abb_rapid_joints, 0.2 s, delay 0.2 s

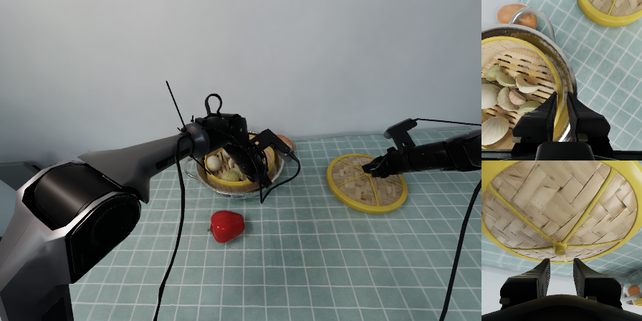R joints -15 107 -59 59 27 -89, 434 -315 75, 55 28 -78, -44 90 1, 28. L joints -34 120 -95 -13 49 34, 404 5 91, 22 -29 -93, -86 -51 -5, 17. Camera 28 27 548, 69 5 -72, -1 -100 -7
T_ROB_R: MoveAbsJ [-14.9,107.0,-59.3,59.0,27.3,-89.0], vmax, fine, tool0;
T_ROB_R: g_MoveTo 28.0;
T_ROB_L: MoveAbsJ [-33.5,119.9,-94.7,-12.9,49.2,33.6], vmax, fine, tool0;
T_ROB_L: g_MoveTo 17.0;

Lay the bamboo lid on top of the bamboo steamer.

T_ROB_R: MoveAbsJ [-14.6,109.1,-57.1,65.6,24.1,-96.2], vmax, fine, tool0;
T_ROB_R: g_MoveTo 28.1;
T_ROB_L: MoveAbsJ [-32.3,91.1,-74.7,-15.2,44.1,27.5], vmax, fine, tool0;
T_ROB_L: g_MoveTo 56.9;
